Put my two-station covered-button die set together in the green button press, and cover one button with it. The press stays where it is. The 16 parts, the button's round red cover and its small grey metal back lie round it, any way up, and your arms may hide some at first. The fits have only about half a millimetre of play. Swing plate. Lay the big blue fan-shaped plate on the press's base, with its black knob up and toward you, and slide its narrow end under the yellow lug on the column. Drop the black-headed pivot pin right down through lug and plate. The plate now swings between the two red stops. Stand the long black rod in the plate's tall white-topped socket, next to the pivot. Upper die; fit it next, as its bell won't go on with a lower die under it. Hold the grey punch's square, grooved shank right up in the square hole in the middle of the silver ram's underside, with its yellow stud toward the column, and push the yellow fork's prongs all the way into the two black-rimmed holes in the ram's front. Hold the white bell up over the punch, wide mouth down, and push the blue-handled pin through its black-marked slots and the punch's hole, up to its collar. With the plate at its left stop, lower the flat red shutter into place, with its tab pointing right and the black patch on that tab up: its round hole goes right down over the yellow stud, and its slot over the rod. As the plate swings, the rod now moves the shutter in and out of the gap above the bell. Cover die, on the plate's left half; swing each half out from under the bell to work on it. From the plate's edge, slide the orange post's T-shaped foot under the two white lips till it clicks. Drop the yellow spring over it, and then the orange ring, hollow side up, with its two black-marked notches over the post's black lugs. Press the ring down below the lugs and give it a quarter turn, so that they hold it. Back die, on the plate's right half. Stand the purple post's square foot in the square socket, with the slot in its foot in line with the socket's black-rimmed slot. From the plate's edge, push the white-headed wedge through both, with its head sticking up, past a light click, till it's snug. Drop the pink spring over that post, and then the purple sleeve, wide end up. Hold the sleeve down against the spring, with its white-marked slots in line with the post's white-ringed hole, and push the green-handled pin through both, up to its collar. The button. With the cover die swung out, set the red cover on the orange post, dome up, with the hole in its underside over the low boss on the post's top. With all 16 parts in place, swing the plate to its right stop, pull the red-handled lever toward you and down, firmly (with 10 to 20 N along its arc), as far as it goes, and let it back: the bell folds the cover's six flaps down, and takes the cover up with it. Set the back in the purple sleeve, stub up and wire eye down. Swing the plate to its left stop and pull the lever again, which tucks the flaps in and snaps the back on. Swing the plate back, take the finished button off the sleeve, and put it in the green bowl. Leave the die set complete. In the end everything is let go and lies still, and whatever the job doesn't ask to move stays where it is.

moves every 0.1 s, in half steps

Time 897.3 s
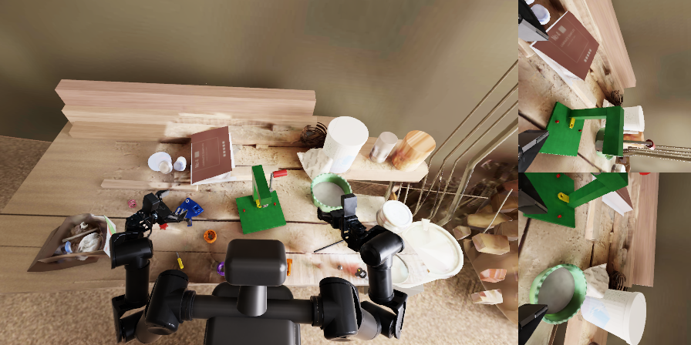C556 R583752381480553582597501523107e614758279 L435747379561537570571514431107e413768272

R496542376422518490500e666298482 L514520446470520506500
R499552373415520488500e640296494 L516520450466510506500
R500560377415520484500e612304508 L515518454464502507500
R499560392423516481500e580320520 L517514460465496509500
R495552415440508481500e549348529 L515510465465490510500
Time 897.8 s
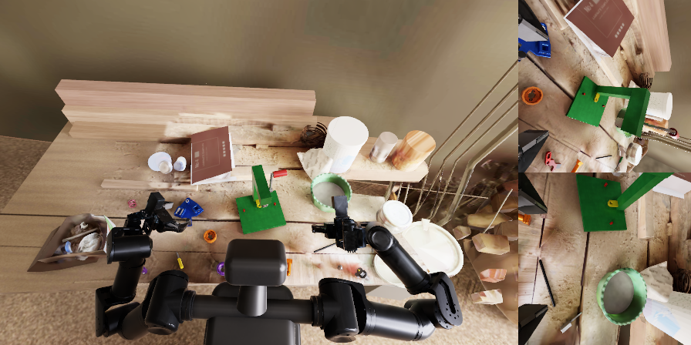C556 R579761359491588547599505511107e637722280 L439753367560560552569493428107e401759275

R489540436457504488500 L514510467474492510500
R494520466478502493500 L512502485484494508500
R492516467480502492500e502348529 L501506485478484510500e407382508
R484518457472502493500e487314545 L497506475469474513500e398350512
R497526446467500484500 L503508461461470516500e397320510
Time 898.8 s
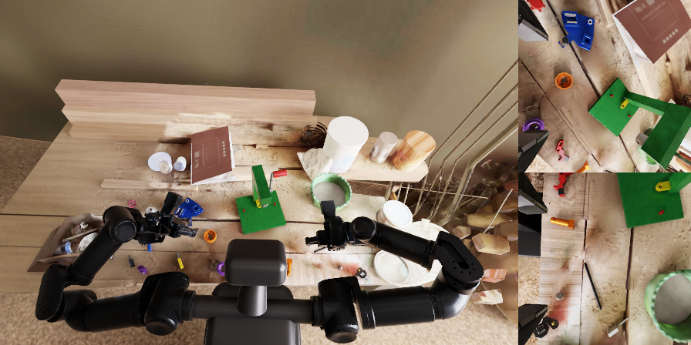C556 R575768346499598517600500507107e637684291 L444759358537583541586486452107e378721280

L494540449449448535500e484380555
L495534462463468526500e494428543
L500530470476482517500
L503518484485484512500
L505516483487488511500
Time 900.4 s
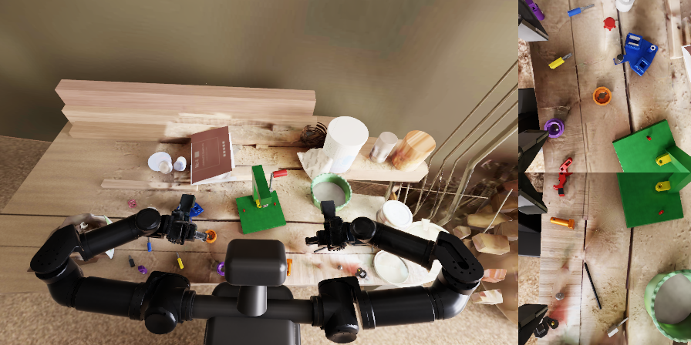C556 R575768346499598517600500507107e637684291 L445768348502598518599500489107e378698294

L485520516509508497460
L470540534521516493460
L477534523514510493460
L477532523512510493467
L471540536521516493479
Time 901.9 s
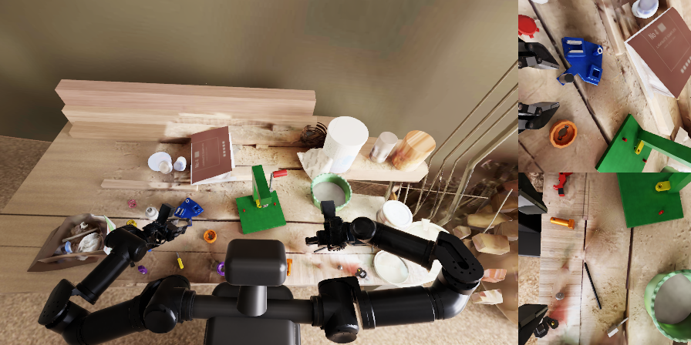C556 R575768346499598517600500507107e637684291 L425795373534574558587499450046e381728268

L482532509507506495500
L495528510
L504524518502502499500
L505522519e502514518
L504518516503502501500e505516513
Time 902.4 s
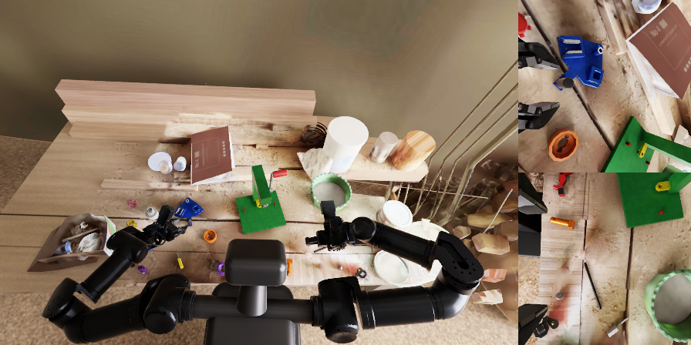C556 R575768346499598517600500507107e637684291 L424801376537572559585499448046e381729271

L503514514
L502512510
L502510510502502499500
L500508513
L500510511
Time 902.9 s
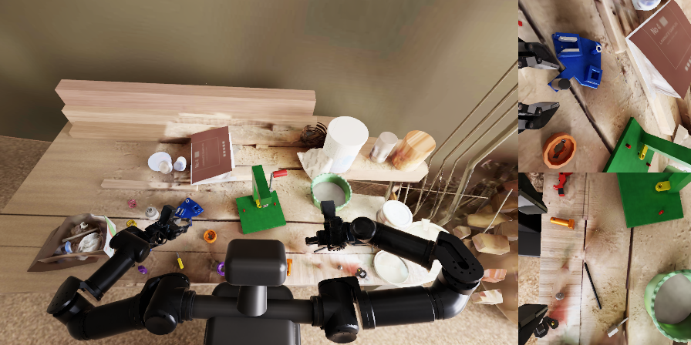C556 R575768346499598517600500507107e637684291 L425804379538571559585499447046e381731273

L502508510
L500504506
hold
hold
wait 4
L505508509
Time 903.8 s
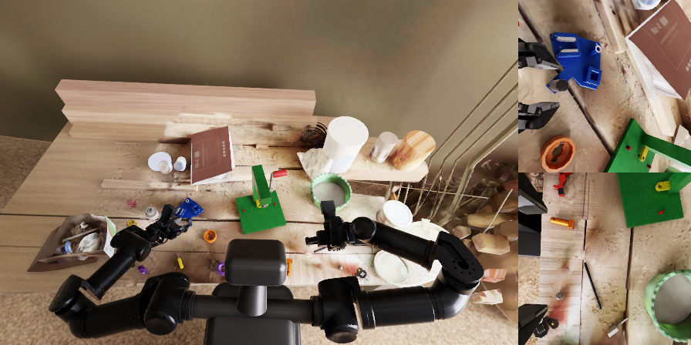C556 R575768346499598517600500507107e637684291 L425805380538571559585500447046e382732274

L509516514
L510518516502502499500
L506510511
L505508509
L505508509
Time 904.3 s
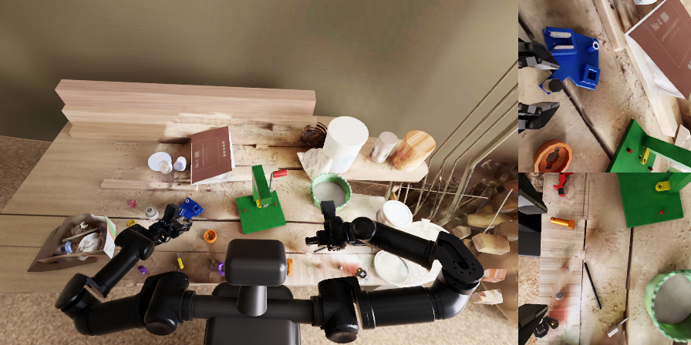C556 R575768346499598517600500507107e637684291 L427808383538571560584500446046e383735277

L505510509
L505510509
L505510509
L505510509
L504506505
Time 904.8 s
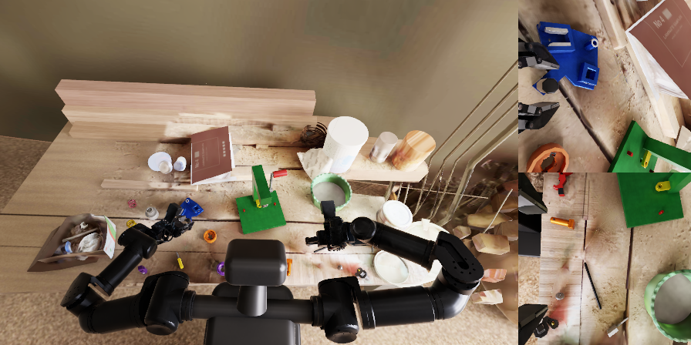C556 R575768346499598517600500507107e637684291 L428811385538570560584500446046e385738278

L501502502500500500462
L500500500500500500462
L500500500500500500473
L500500500500500500489
L500500500500500500489
L500500500500500500489
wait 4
L504472499
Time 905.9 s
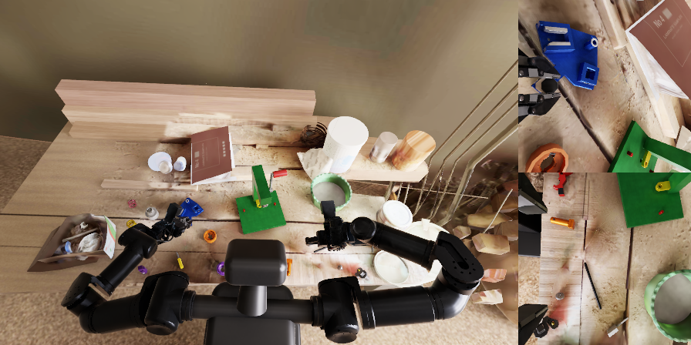C556 R575768346499598517600500507107e637684291 L428811384538571559584499446020e385738278

L508444499
L535444498503508501490
L558460496503514501490
L566476489502514499490
L568480493502512499490
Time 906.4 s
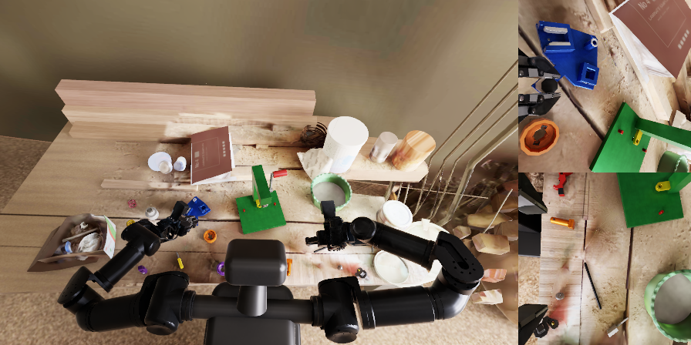C556 R575768346499598517600500507107e637684291 L439803382542571556580499440020e384736280

L571486491502514499490
L576486492504516499490
L575484490504514499490e518532515
L579486488502514499490e523536515
L579484490501514497490
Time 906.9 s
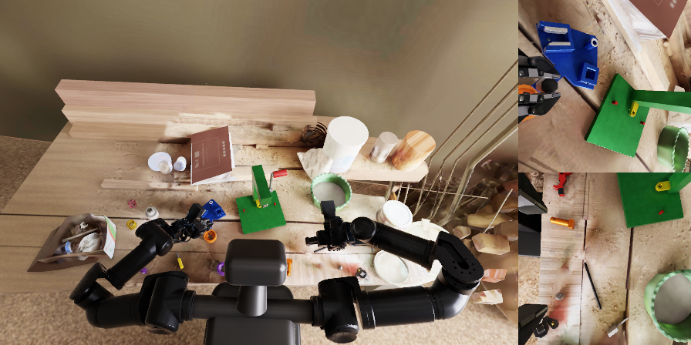C556 R575768346499598517600500507107e637684291 L459801378549572549571499430020e388743284

L578482491503514497490
L576484492504516499490
L577486489502516499490
L577488489502514499490
L578488491504514499490
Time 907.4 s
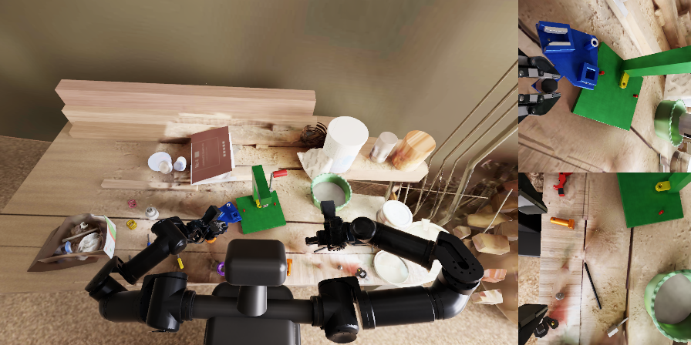C556 R575768346499598517600500507107e637684291 L475800374555572544563499422020e393749290

L577490489504514499490
L577498489501514497490
L572506489501514497490
L562508490502512499490
L547506494502510499490e528522513
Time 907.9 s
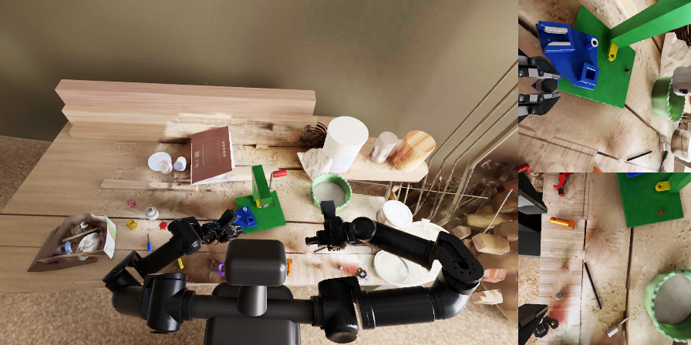C556 R575768346499598517600500507107e637684291 L491802371559571538554500416020e401755296

L537506497502508499490e524520508
L530508495
L528508494499504498490
L523506498
L520502501502504499490
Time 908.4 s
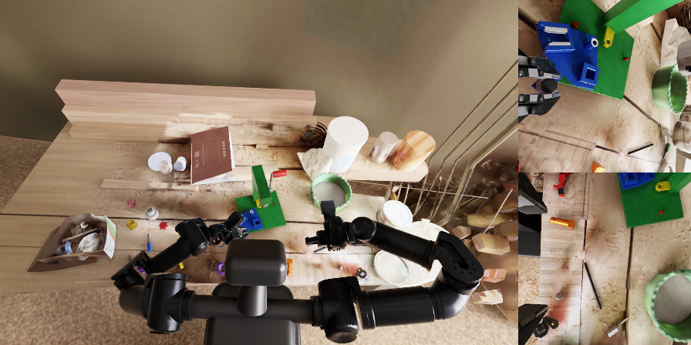C556 R575768346499598517600500507107e637684291 L498805370561571535550499414020e405759298

L517500500
L515500501
L513500502501502497490
L513500502
L511500502502502499490
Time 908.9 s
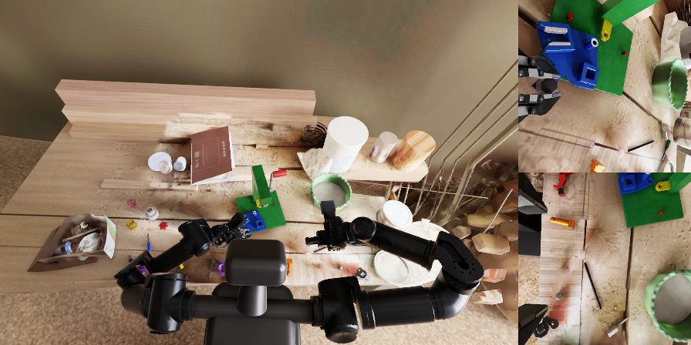C556 R575768346499598517600500507107e637684291 L501806369562571534549499413020e407760299

L509498501
L503494503
L503494503
L503494503
L503494503
L501494504
L501494504
L501494504
L501494504
L501494504
L501496502
L503496501
L503496501
L501496502
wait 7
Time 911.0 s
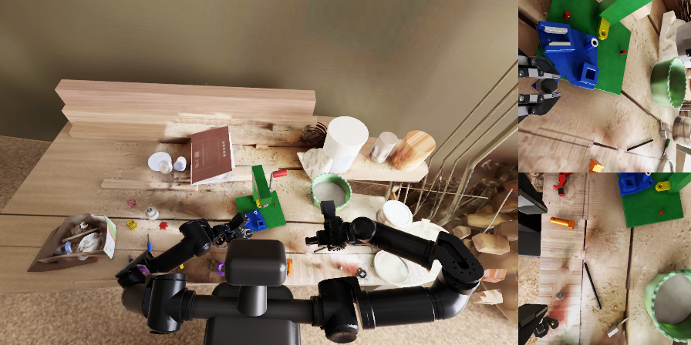C556 R575768346499598517600500507107e637684291 L501806369562571534548499412020e407760299

L502502506
L505506509
L507508508
L508508504
L505504507
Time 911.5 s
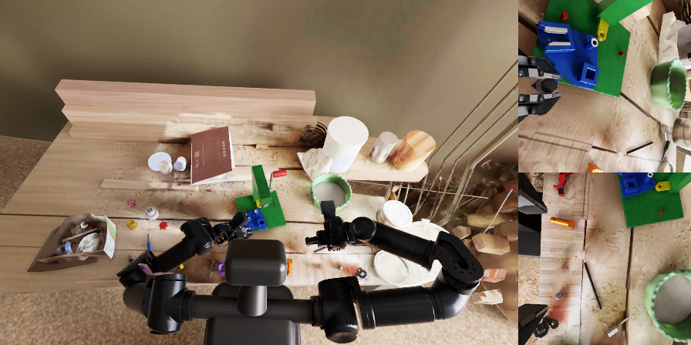C556 R575768346499598517600500507107e637684291 L502807371562571534548500413020e408760301

L505504509
L505502513
L505500513
L505500513
L505500509
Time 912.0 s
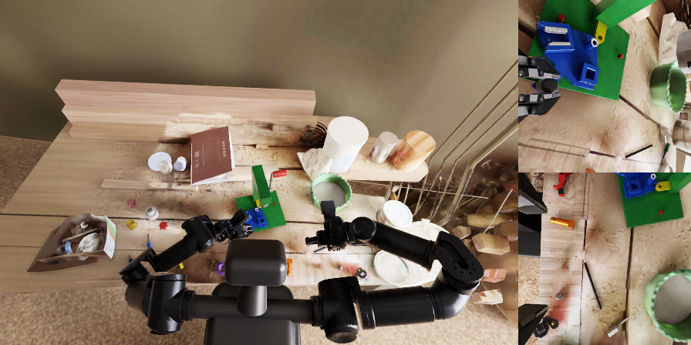C556 R575768346499598517600500507107e637684291 L503807374562571534549500413020e410760303

L505500509
L505502509
L507502512
L507502512
L506500511
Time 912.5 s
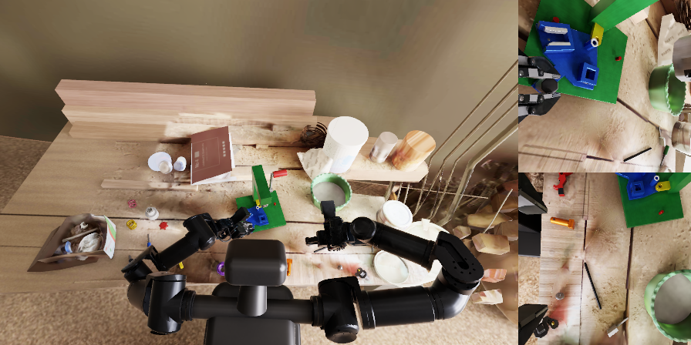C556 R575768346499598517600500507107e637684291 L504807377562571534549500413020e411761304

L505500507
L503502503
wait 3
L501502497
L502500495
L502500495
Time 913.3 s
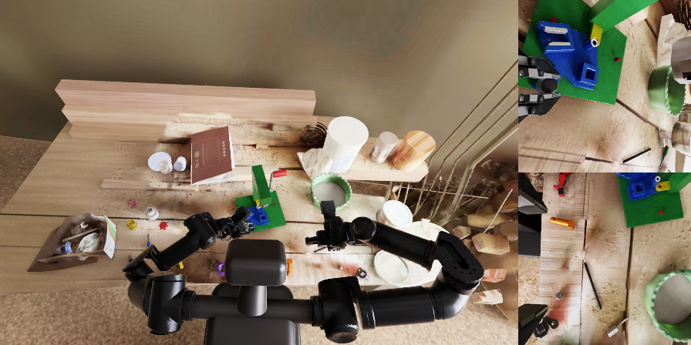C556 R575768346499598517600500507107e637684291 L504807377562571534548500412020e411761305

L501500496
L501502497
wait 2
R506508504499484498460 L501500497500500500515
R510518509497470499460 L501500497500500500515
R517522511496466495460 L481482488501500502512
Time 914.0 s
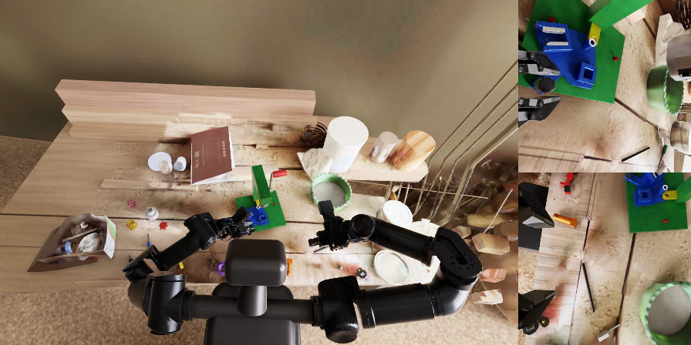C556 R576770347497599517598500521075e636682294 L504806377563570534548500412032e410760305

R518524508496468495460 L458464477
R513518506499478496466 L460470483
R510516505499480496477 L453486481500508506511
R510516505497476497491 L439494471499514509511
R513516506497474497500 L427494473500516513508
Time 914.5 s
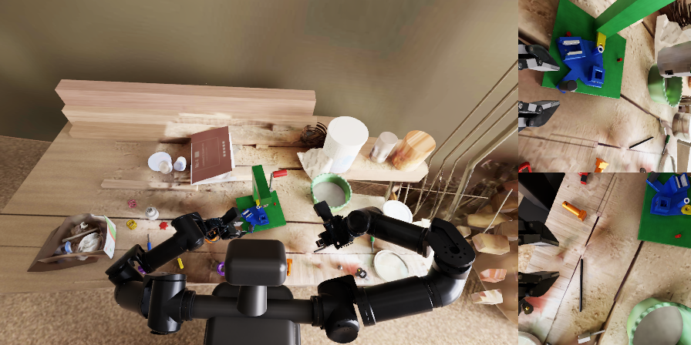C556 R579774349496599515590498543036e633679299 L493799372562572531542503409043e400752301

R511518507497474497500 L427500473501518515500
R511518507499476496500 L425504474504520516500
R511518507499476496500 L424508472502520516500
R507512502497484499500 L448510480500512511500
R507512502497484499500 L448508480500514511500
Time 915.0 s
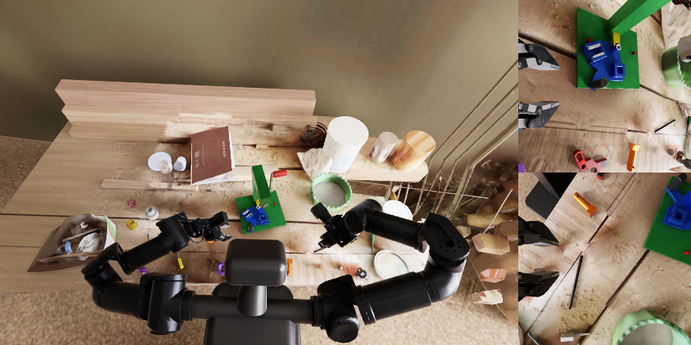C556 R581778350495599513580497560036e632679302 L478798367559577523526509404044e388739297

R508514505499478498500 L437508474500520513500
R510516505497476497500 L420510472502520516500
R505512502497484497500 L446512479500512511500
R508512504499484498500 L446512479498512511500e482466481
R510514505499478498500 L435510474498518513500
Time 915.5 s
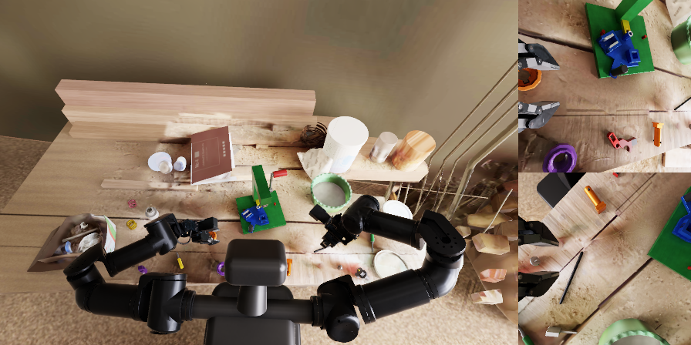C556 R584781352494599511566495575036e631679304 L462799361554583515507513401044e381726293

R509516501497476497500 L420508474502518516500
R504512499497484499500 L444508482500510513500
R504512501497484499500 L446510479500512511500
R508516504497478499500 L435508474500518513500
R509518501497476497500 L415512471500518517500
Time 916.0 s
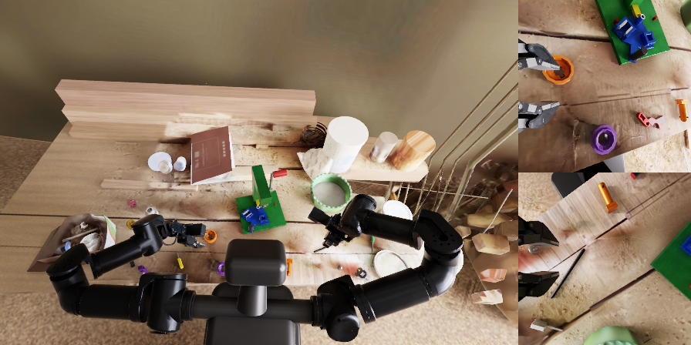C556 R585784354494599509553495584036e631680306 L449799357549587510492516402044e378714289

R505514496497484497500 L444510480498512511500
R506514498497484499500 L444510480498512511500
R509516501497478499500 L436506476500518513500
R511520500497476497500 L418508472502518516500
R506514500497484499500 L444508480500510513500
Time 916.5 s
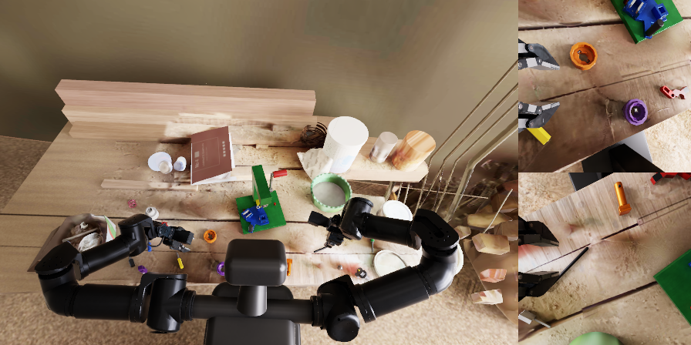C556 R587787355494600507538495593036e630679307 L435799352541591505476517404044e376703287

R506514498497484499500 L444508480500512513500
R509516501497478497500 L435506474500518513500
R511518500497476497500 L418508472499518515500
R509512501497486499500e501504502 L444506480500510511500
R511512500497486499500 L444506482500510511500
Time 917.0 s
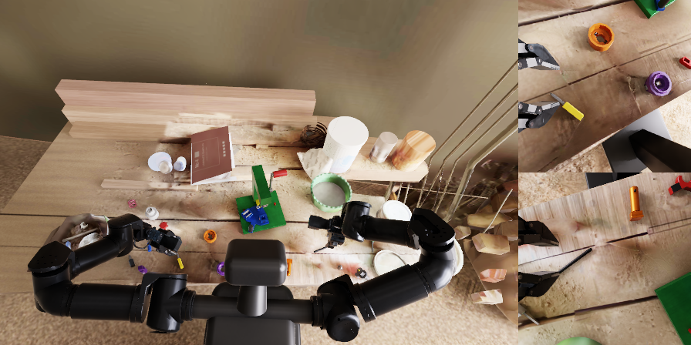C556 R589790356495600505521496598036e629679308 L422800347533594502461516409044e377695285

R510516505499478498500 L434506477501518515500
R513520502497476497500 L418506474502520516500
R511514500497486497500 L446504481500510511500
R511514500497486497500 L444504482500510511500
R512516504499478496500 L434504477502518512500
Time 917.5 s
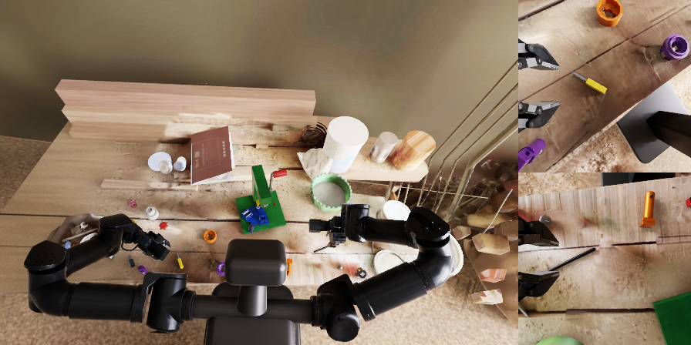C556 R590793358495600504503496600036e628678309 L408800343524597500445513418044e377689284

R516520503497476497500 L418504474502518516500
R510514498497486497500 L446504481500510511500e506476506
R511514500497484497500 L448504480500510511500e506478506
R512516504499478498500 L434504477501518515500
R517518505497476497500 L420502474502520516500
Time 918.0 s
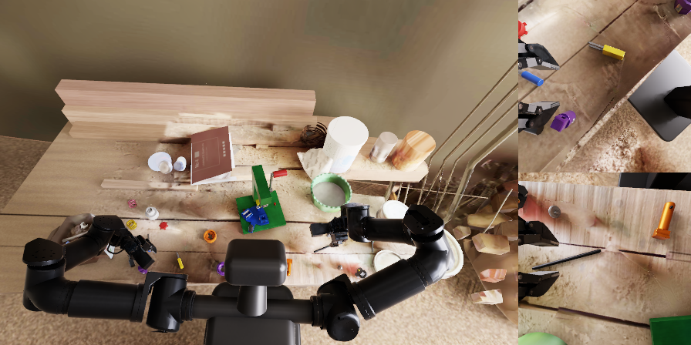C556 R593797359496600502484498599036e627678311 L393801338513599499431508428044e379684285

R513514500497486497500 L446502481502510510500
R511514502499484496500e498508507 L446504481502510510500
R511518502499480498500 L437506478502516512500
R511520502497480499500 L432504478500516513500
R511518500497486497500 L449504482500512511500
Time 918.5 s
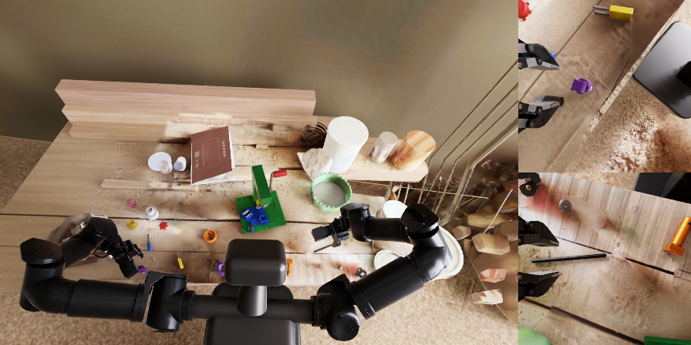C556 R595800360498600501468499595036e626679314 L379801334504600500421503438044e379681284

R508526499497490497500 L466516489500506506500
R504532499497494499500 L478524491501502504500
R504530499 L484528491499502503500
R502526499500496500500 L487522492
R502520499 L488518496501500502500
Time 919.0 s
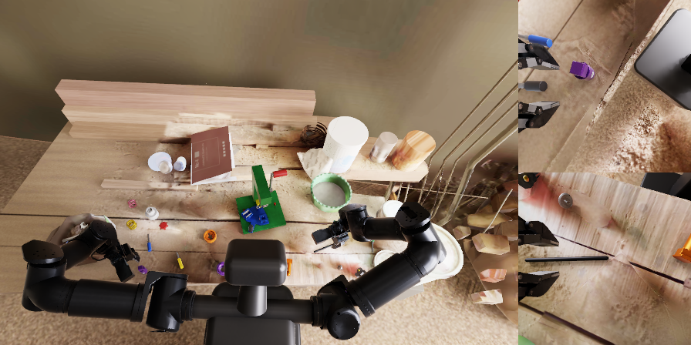C556 R596806360499600500464499593036e625682317 L375806332502600500419501441044e378684285

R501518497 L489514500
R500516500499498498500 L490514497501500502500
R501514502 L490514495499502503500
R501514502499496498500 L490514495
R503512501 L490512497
